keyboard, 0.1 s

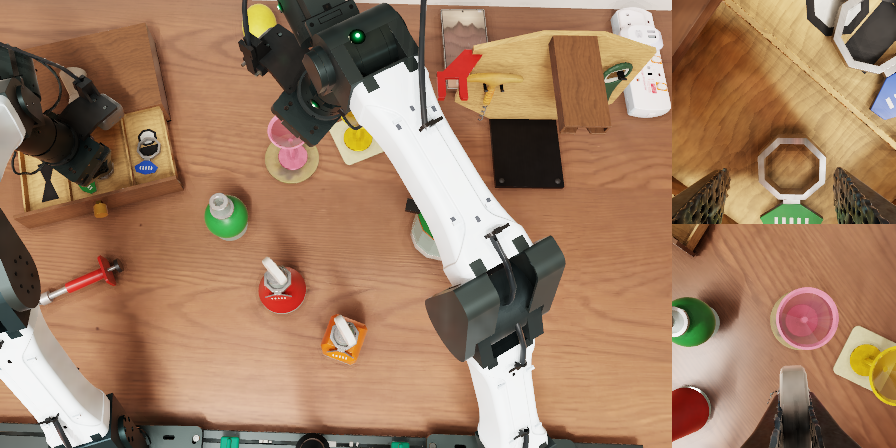R -43 650 369, -31 92 23, 61 1 79, 11. L -379 828 388, 11 97 21, 82 3 -57, 54. Camera 869, 0 95 32, 100 0 0

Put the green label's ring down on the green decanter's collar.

R> x11
